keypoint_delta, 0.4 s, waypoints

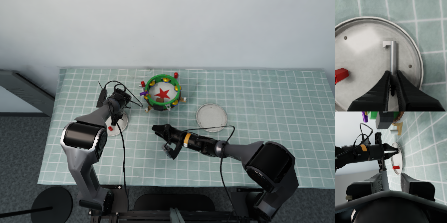R -45 747 229, -88 30 38, 25 95 -17, 33. L -249 837 334, -33 94 6, 17 -1 99, 8. Camera 851, 0 92 39, 100 0 0

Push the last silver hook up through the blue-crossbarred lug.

R500500500499496501501504499 L499471494506500498506501515
